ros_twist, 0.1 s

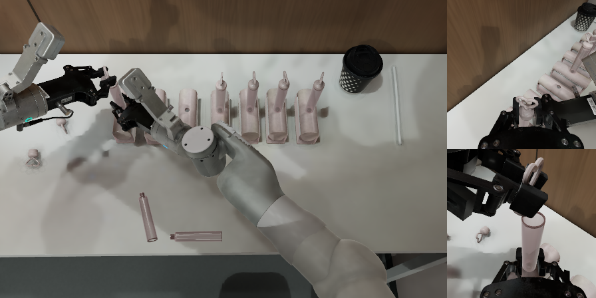R 614 213 91, 60 73 -33, 77 -63 1, 20. L 608 222 194, 63 -64 -44, -71 -70 -1, 21. Camera 146 3 872, 42 -1 -91, 1 -100 2

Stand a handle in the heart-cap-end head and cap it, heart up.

right_twist: {linear: {x: -0.004, y: 0.003, z: -0.007}, angular: {x: 0.00, y: 0.00, z: 0.00}}
right_gripper: {position: 0.000}
left_twist: {linear: {x: 0.001, y: 0.001, z: -0.004}, angular: {x: 0.00, y: 0.00, z: 0.00}}
left_gripper: {position: 0.000}
